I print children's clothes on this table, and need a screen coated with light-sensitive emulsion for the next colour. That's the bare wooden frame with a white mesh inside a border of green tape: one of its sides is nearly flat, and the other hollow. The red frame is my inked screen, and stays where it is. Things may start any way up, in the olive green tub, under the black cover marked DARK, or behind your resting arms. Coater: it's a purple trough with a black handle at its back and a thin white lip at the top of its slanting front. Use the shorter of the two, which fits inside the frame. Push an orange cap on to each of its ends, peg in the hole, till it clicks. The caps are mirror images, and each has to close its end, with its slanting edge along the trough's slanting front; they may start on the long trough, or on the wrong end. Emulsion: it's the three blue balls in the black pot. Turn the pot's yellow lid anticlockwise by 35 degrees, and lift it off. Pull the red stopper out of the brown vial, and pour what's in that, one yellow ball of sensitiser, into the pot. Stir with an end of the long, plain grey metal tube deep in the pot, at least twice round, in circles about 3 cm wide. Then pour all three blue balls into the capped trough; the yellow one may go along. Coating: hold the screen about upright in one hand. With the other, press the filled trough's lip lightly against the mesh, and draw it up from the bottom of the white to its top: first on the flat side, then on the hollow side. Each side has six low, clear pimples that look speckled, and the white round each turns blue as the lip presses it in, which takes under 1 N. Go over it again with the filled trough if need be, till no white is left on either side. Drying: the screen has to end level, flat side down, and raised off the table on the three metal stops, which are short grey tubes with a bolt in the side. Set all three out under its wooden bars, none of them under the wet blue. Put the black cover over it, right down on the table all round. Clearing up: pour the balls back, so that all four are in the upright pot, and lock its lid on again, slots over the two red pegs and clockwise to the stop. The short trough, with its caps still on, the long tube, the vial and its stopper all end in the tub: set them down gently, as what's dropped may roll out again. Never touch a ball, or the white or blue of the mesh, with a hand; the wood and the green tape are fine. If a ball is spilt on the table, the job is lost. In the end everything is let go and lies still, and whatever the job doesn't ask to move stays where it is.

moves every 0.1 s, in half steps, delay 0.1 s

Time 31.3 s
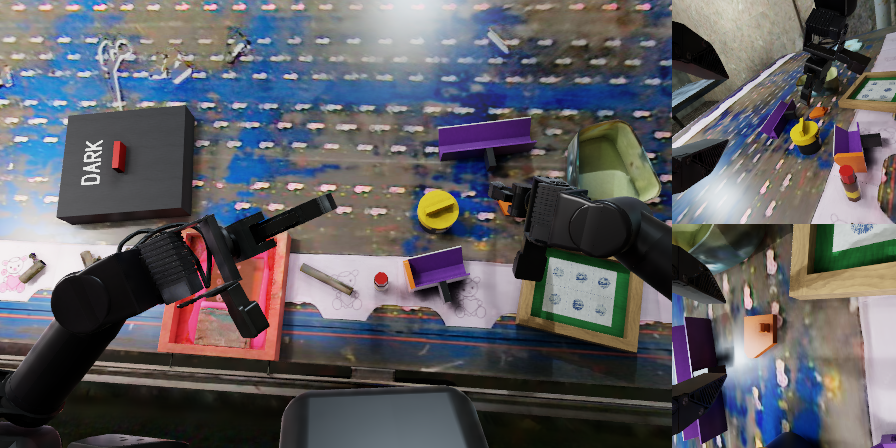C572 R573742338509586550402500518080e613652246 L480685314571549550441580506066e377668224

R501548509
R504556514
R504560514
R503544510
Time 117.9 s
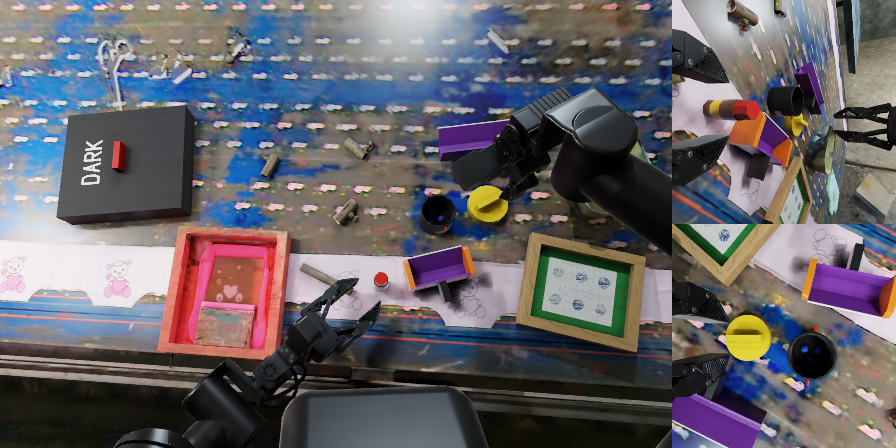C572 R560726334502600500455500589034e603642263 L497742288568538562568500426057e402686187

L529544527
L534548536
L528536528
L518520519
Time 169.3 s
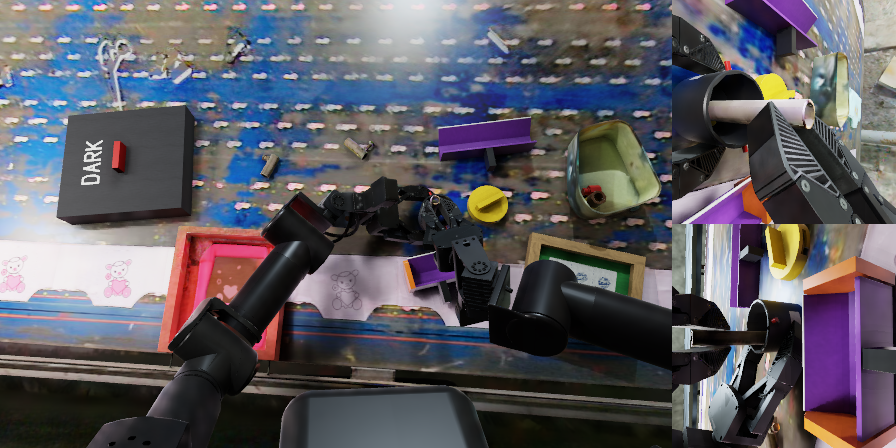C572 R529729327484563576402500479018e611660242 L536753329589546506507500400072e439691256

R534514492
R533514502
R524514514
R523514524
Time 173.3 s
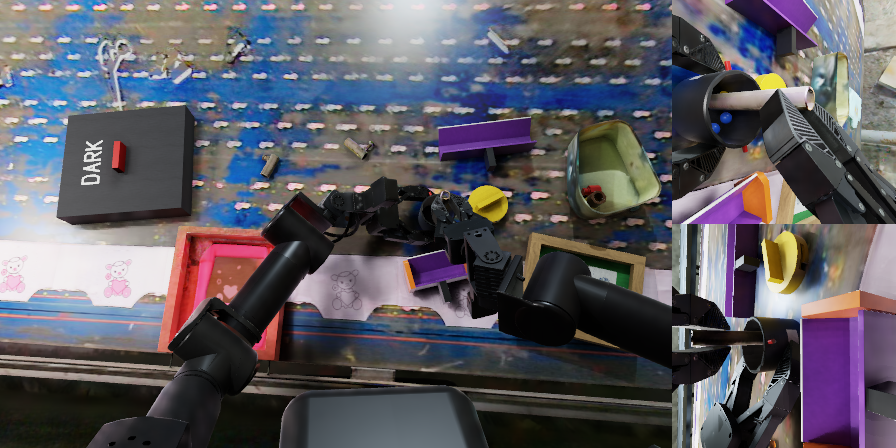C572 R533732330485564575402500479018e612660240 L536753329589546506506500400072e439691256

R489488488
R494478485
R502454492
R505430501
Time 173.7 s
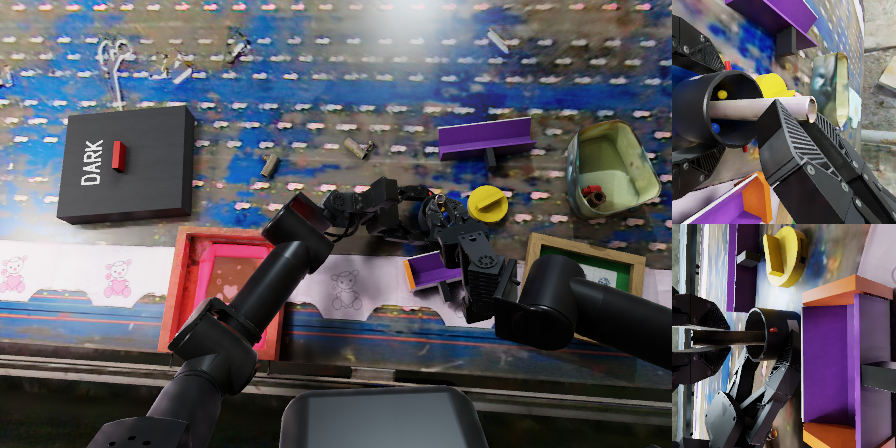C572 R531729328484565574402500479018e612660241 L536753329589546506506500400072e439691256

R502422508
R502428508
R501458506
R502480508
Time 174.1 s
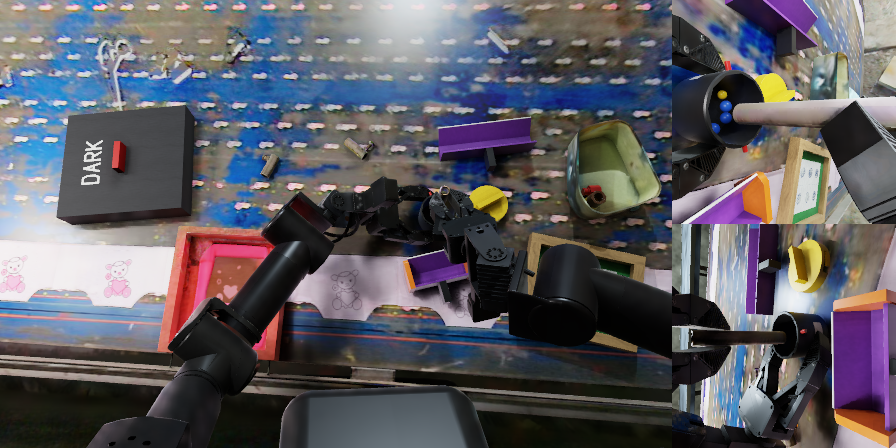C572 R531717328484565575402500479018e614656241 L536753329589546506506500400072e439691256

R503496501
hold
hold
hold
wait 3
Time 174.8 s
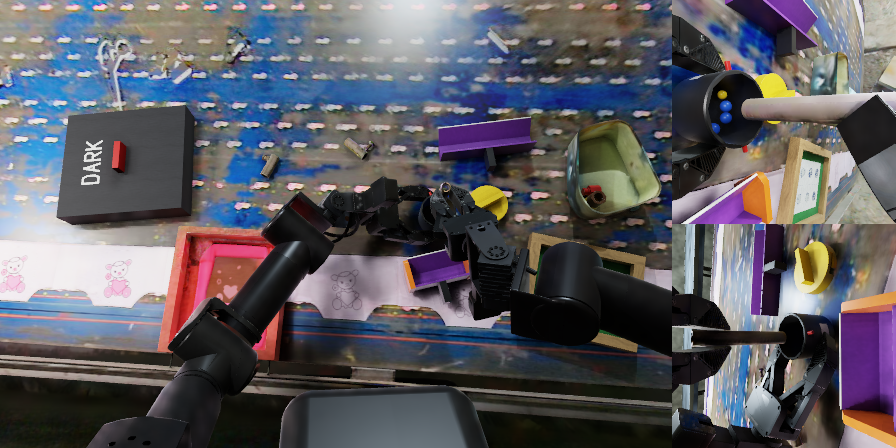C572 R532715328484564575402500479018e615655241 L536753329589546506506500400072e439691256

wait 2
R500494500
R500486500
R504470502501500502490
R506456506502502503490
R524458509503514512490 Le488492511
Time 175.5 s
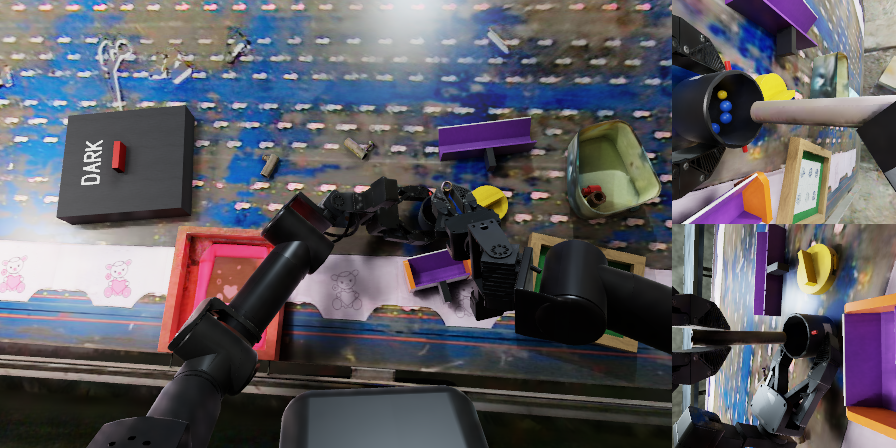C572 R532712328484564575402499480018e616653241 L536753329589546506506500400072e439691256

R538468510502524520490 Le487490514
R564492507501536530490
R577508509501544538490
R589524506499548542490 L500486500503502501490
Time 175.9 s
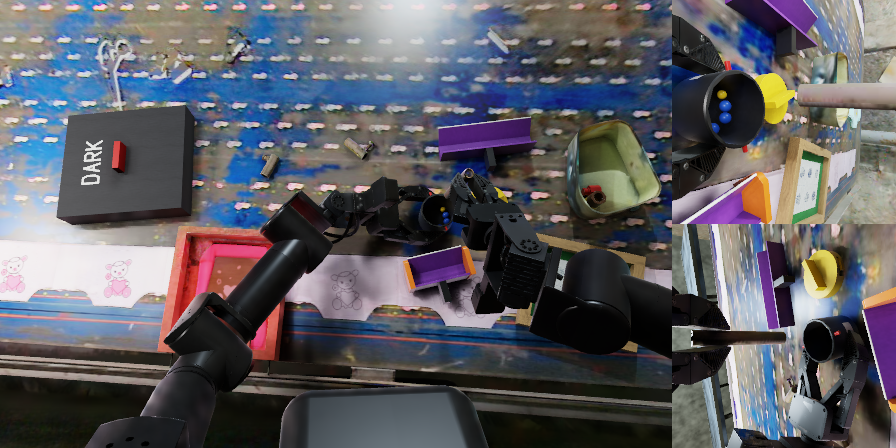C572 R541705331489560579402481500018e619650235 L536753329589546506507500400072e437690257

R588526504499548542490 L501474497505504501490
R592526507499550542490 L506440494513510499490
R590526508499550542490e505514465 L511412491519514496490e452490505
R590524508501550541490e501516469 L512402489526518497490e449486508
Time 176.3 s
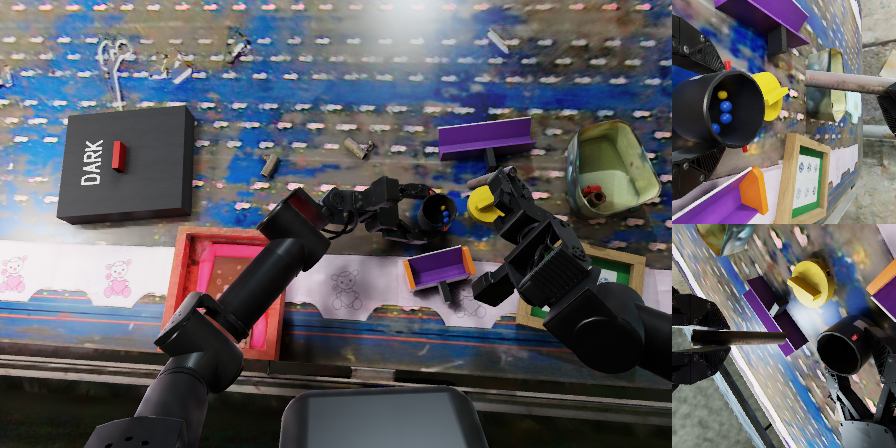C572 R559708333499557582419451532018e622650226 L536747328588547505503505400072e433690257

R589524506500550544490 L509404488532522500490
R587524507500550544490 L512420484538526499490
R592518511501550541490 L511440480542530497490
R588518512501548541490 L512464477543532498490
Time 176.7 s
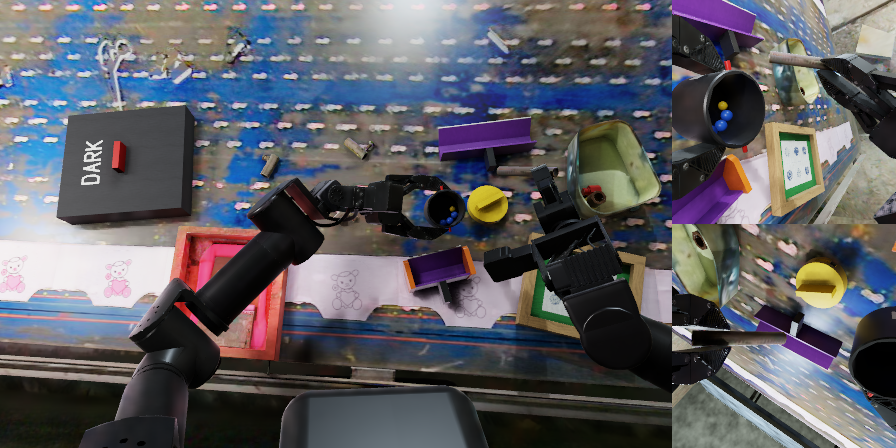C572 R577712335510559580456430556018e622652222 L537731324589546502487529405072e425687259

R587514514503550542490 L513474479546532499490
R587512514503550542490 L513486479546532499490
R587512514503550542490 L512494481545532497490
R590510515503550542490e486540487 L513506483541528499490
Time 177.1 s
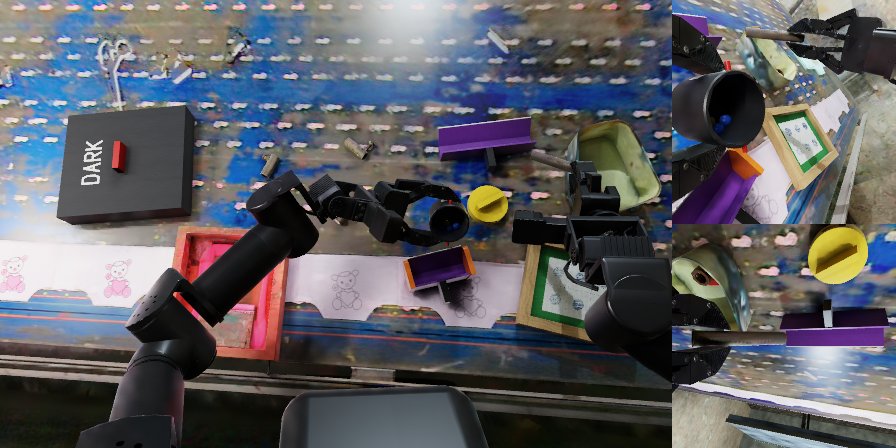C572 R594716338519563575502423564018e621655220 L538729319588547496467557425072e425684263

R592510516503550542490e479550487 L516512484538526499490
R595516512502552543490 L514508485527520498490
R595514512502554543490 L512504493517514497490
R589512513503552542490 L510494497510508497490
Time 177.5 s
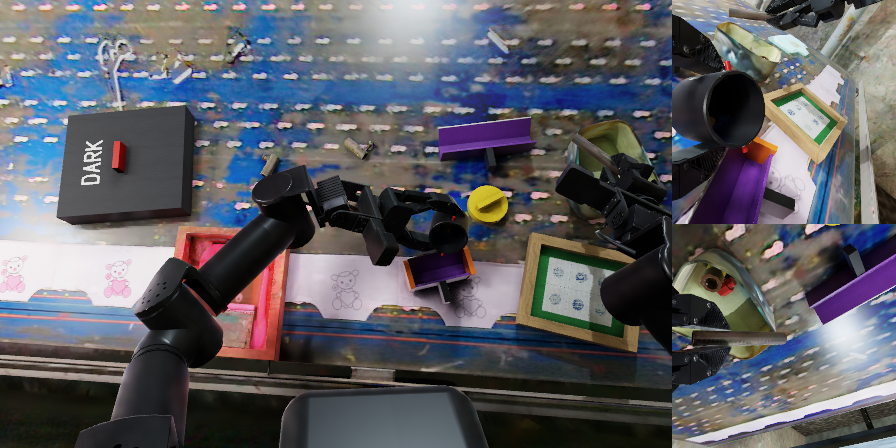C572 R612719340524569568547430554018e618663219 L539733316587548493456572446072e428682266

R589514513503550542490 L509490499
R573520513504540535490 L509486499
R560524512504534528490 L508488498
R534526506502520515490 L508488498
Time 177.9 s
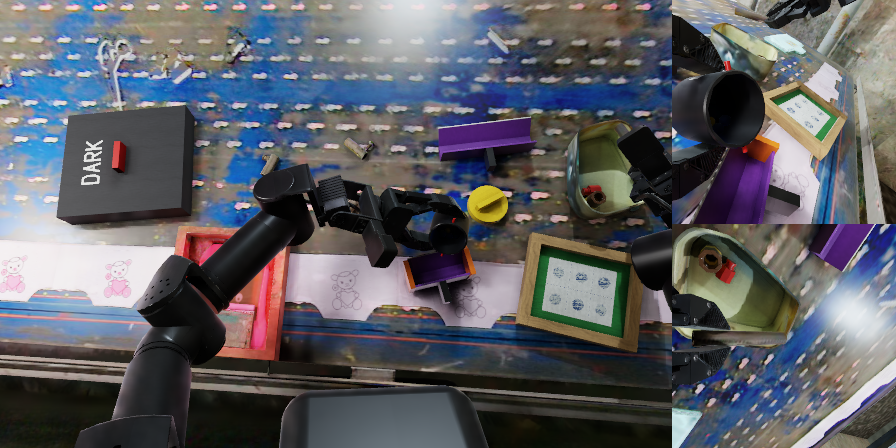C572 R627723343525575561578447534018e612671223 L540734316587548493455573449072e429681267

R518520503501510506490 L508488498
R504512502 L508488498
R503506501 L508488498
L508488498
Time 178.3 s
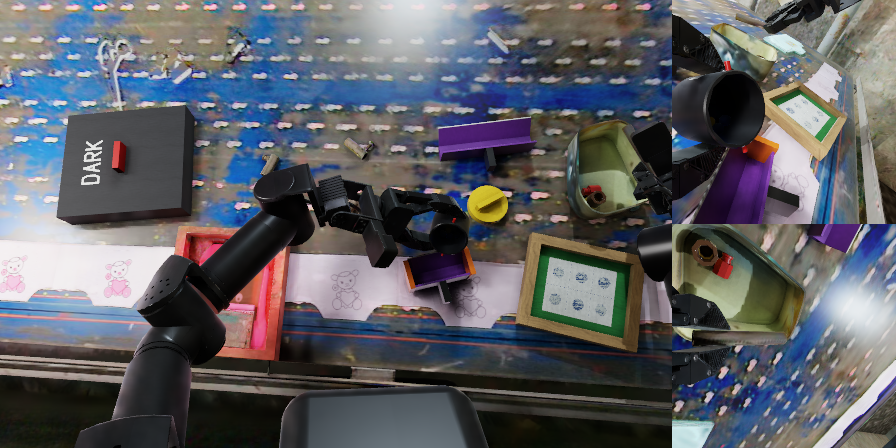C572 R630726343525576560582451528018e609674224 L540734316587548493455573449072e429681267

L508490498
L504492500
L504494500
L504494500
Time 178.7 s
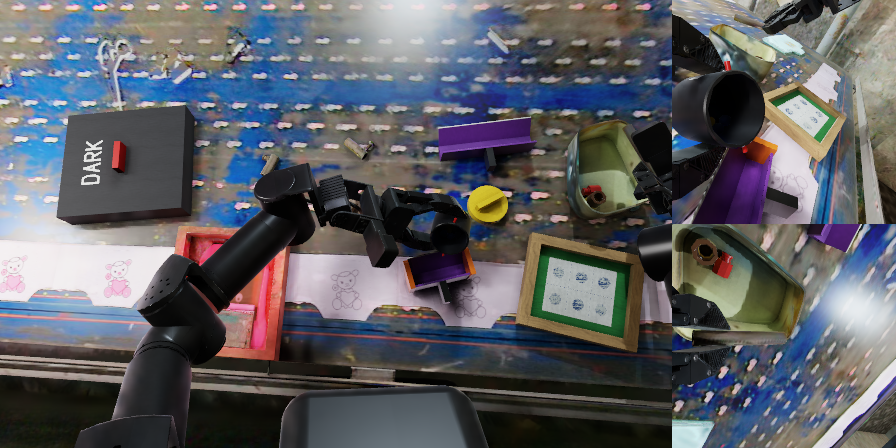C572 R631726343525576560582451528018e609674224 L540733316587548492455574449072e429681267

L504494500
L503494498
L503496498
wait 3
L503500501
L502504503502498499490
L502506503511496496490
L501506502519496493490
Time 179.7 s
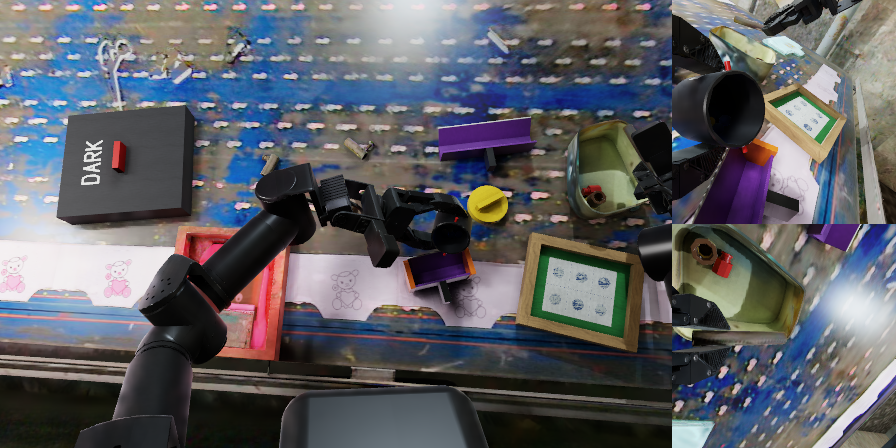C572 R631726343525576560583451528018e609674224 L541733317588547494457575451072e429681267

L497506495529498490490
L495502496537500488490
L493502492539500487490
L494500494540500486490
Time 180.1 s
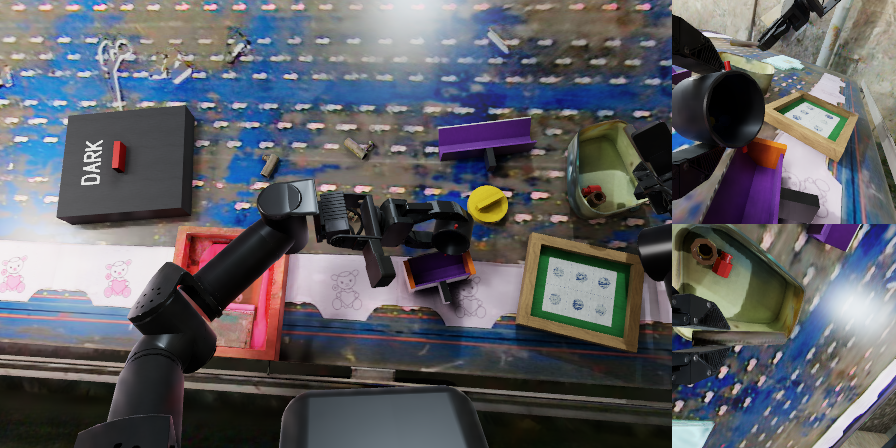C572 R631726343525576560583451528018e609674224 L541733317592540505463588470072e425683264

L495502491539500487490
L497502490538500490490
L496502489533500490490
L496500489527500491490
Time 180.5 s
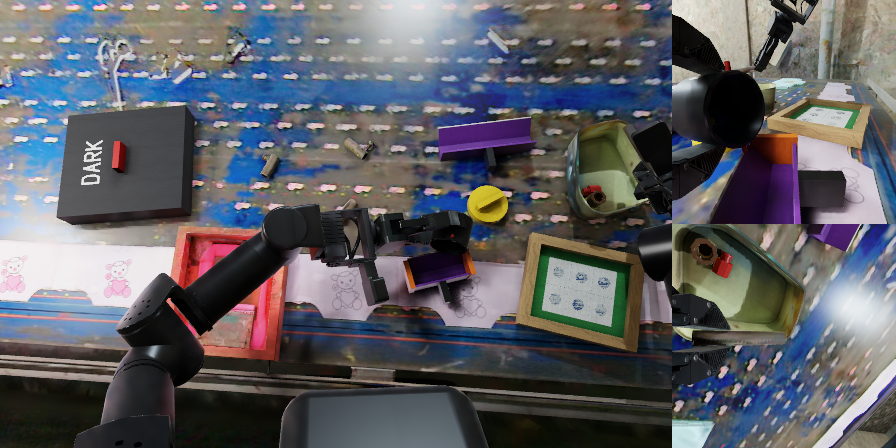C572 R631726343525576560583451528018e609674224 L541732316595528516472596498072e420685259

L496502489521500492490
L498500489515500494490
L497502490513500495490
L497498490514500496490
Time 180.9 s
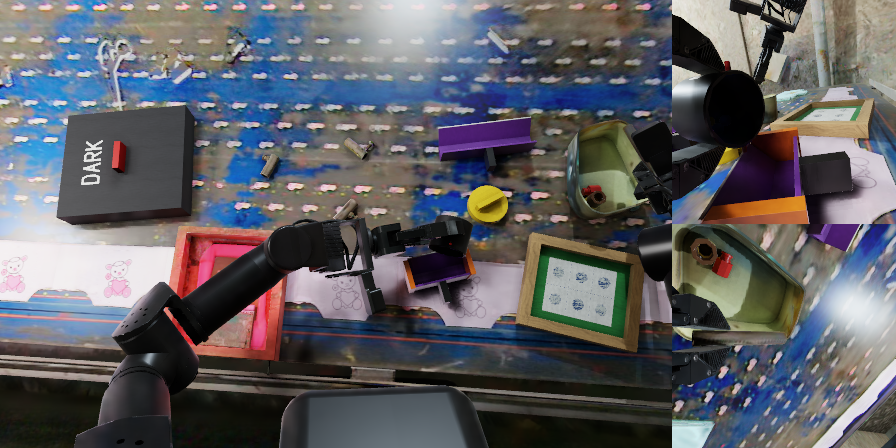C572 R631726343525576560583451528018e609674224 L541732315596520519477597513072e418687256

L497500490514500496490
L498498492513500495490
L496500493513500495490
L497498490513500495490
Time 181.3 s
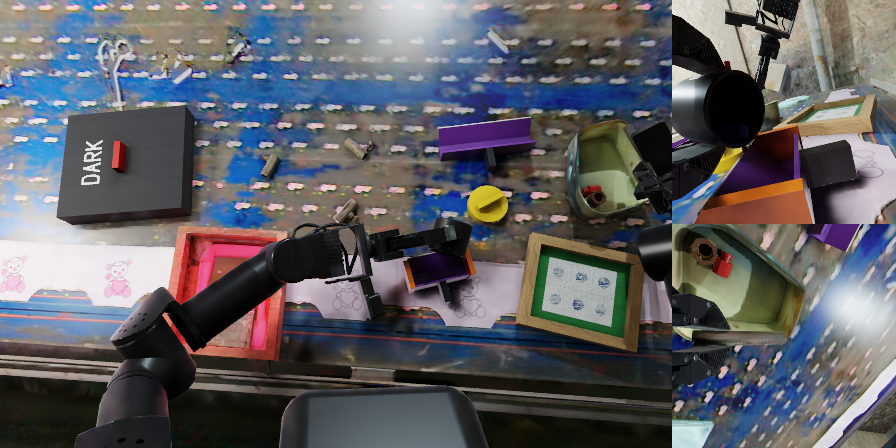C572 R631726343525576560583451528018e609674224 L540731314597515521481595523072e417687254

L497498490514500496490
L497496490514500496490
L498496492513500495490
L498498492513500495490
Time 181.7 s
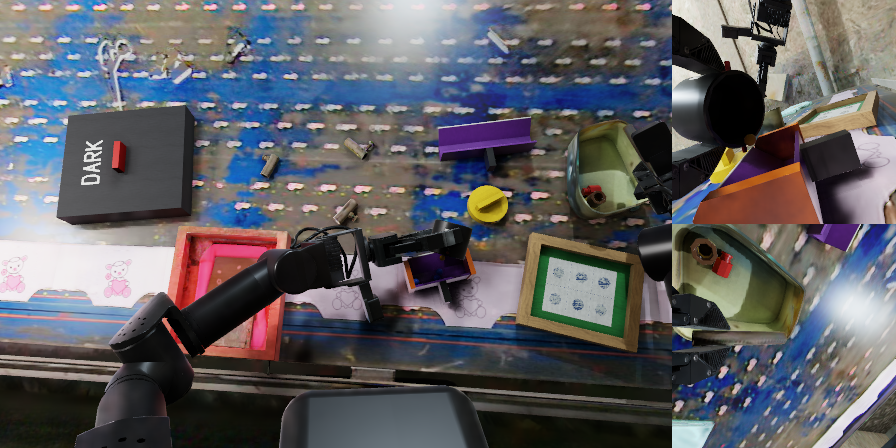C572 R631726343525576560583451528018e609674224 L540730313597509523484593533072e416688253

L498500492511500496490
L498502492510500497490
L497502495506500499490
L498502497503500498490
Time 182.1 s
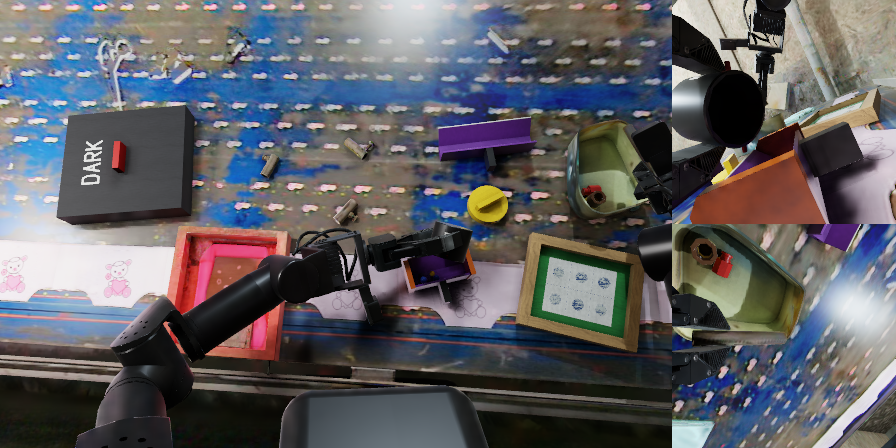C572 R631726343525576560583451528018e609674224 L540729312597504523486590541072e416689251

Le501506490
L498504497
L501502497
hold
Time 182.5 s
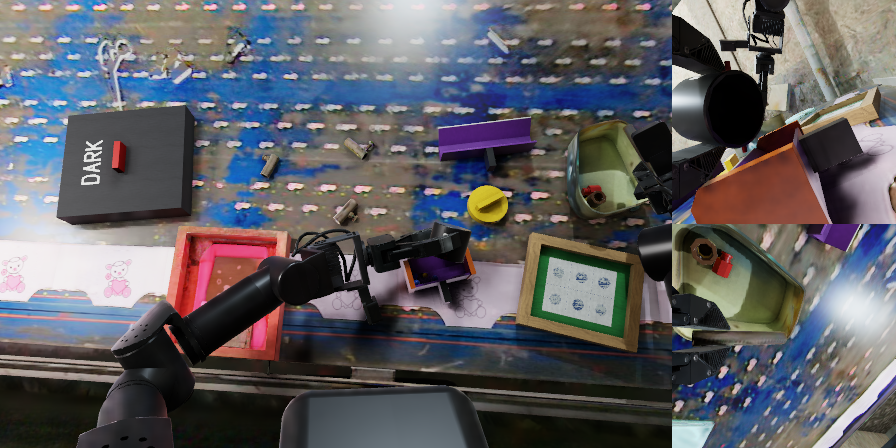C572 R631726343525576560583451528018e609674224 L539729312597503523487590542072e416690250

hold
hold
hold
hold
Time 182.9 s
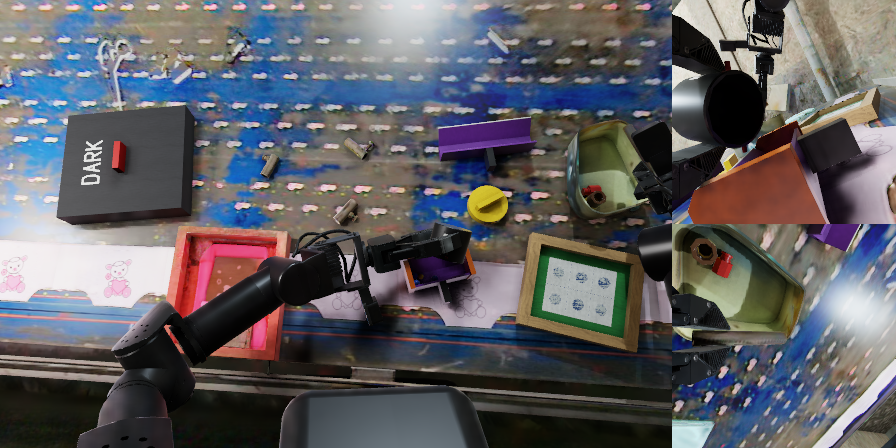C572 R631726343525576560583451528018e609674224 L539729312597503523487590542072e416690250

hold
hold
hold
L500492500
L500484500
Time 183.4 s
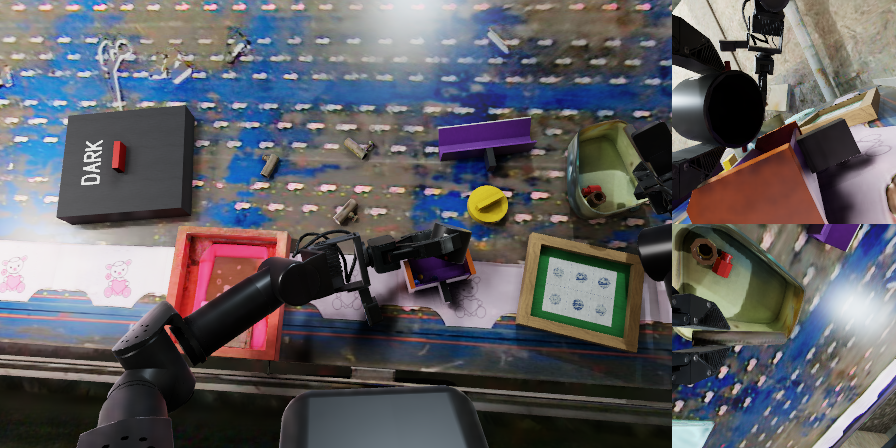C572 R631726343525576560583451528018e609674224 L540729312597503523487590542072e416690250

L498470501498498501490
L495462503496498500490
L495466507479496500490
L494480513466492501490
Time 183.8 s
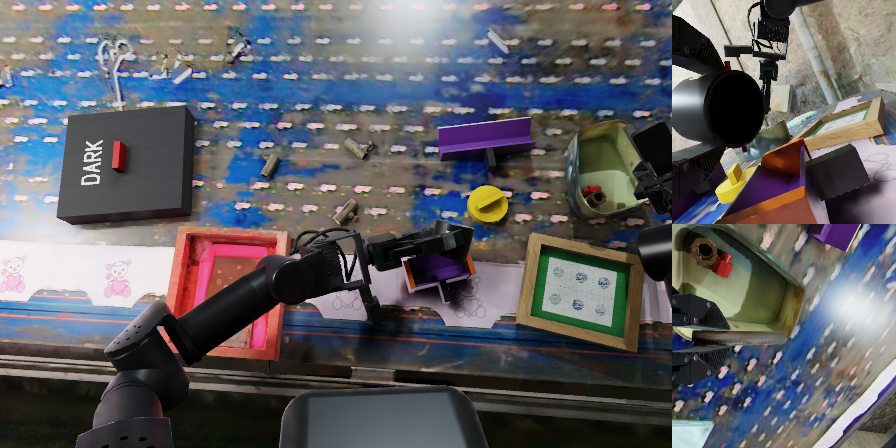C572 R631726343525576560583451527018e609674224 L540724312597505524486592537072e414689250

L493498520449488500490
L493518520435486499490
L495526524430486499490
L495528524428486500490
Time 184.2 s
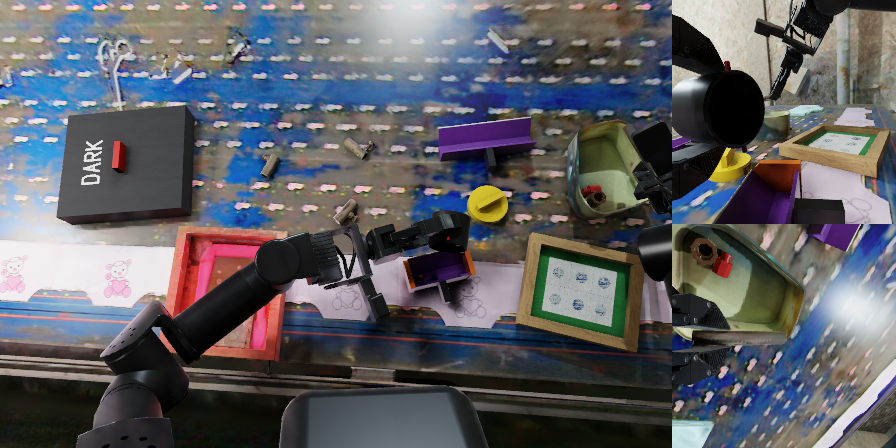C572 R631726343525576560583451527018e609674224 L538725316595516529485599496072e414689249

L493528525428484500490
L495528524427484498490e531518486
L495530524426484499490e537518488
L496528525425484497490
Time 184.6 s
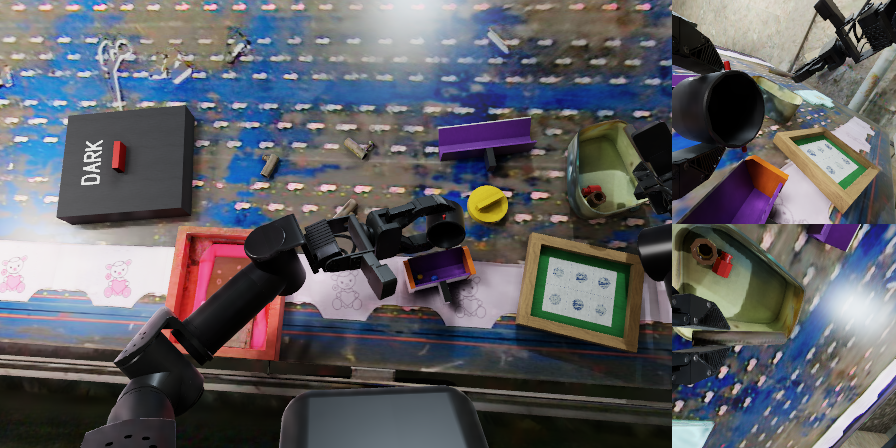C572 R631726343525576560583451527018e609674224 L537731321591531526488582443072e419692249

L497526523427484498490
L497526523428484500490
L499526522428484500490
L498524524430484499490
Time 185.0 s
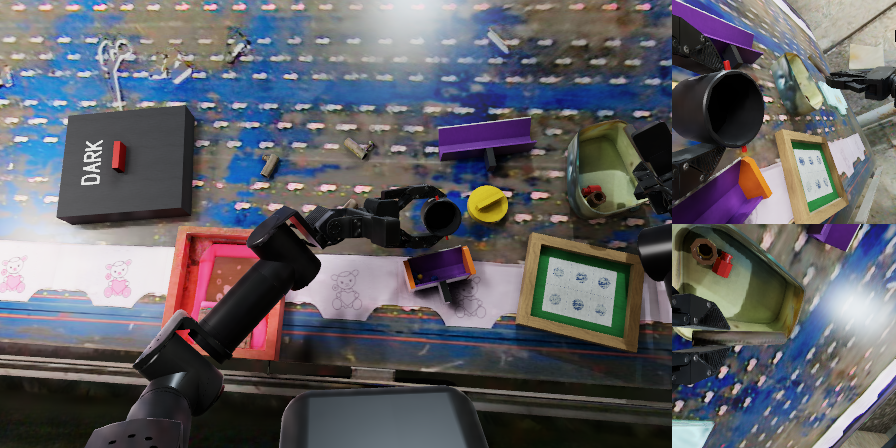C572 R631726343525576560583451527018e609674224 L535738325589543516498539408072e426693249

L500524523445488497490
L500528521460492498490
L501526513477494500490
L503516510490498499490
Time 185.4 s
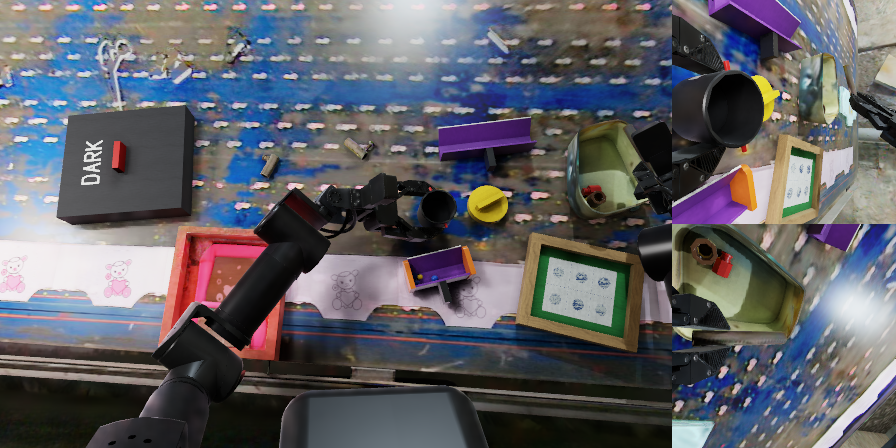C572 R631726343525576560583451527018e609674224 L535745329588547507506503400072e433692253

L502508503e498490517
Le492492514
L495498503
L497500502
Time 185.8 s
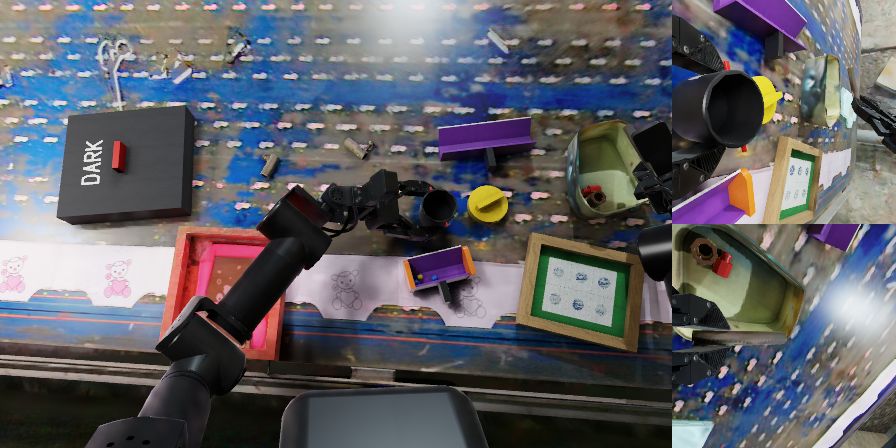C572 R631726343525576560583451527018e609674224 L535746329589546506507499400072e434691256

L498498501
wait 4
L499508503
L499518503
L502528499
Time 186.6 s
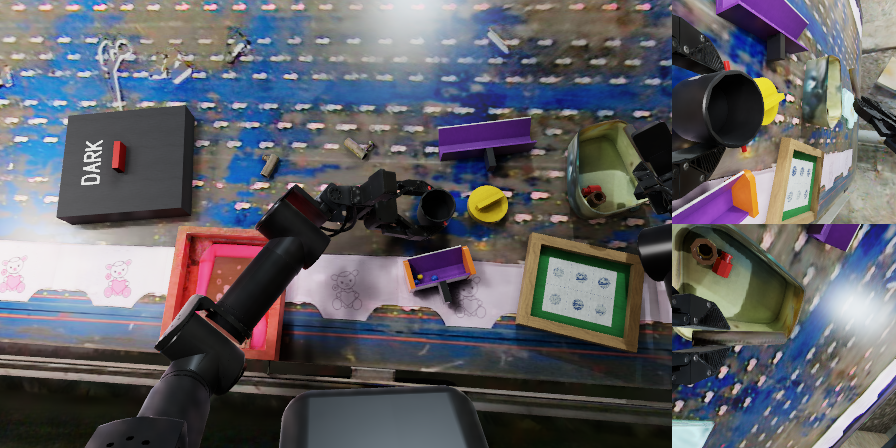C572 R631726343525576560583451527018e609674224 L535747330588546506507500400072e435690256

L503530498
L503522498
L503512501e499490514
L503502501e495492512
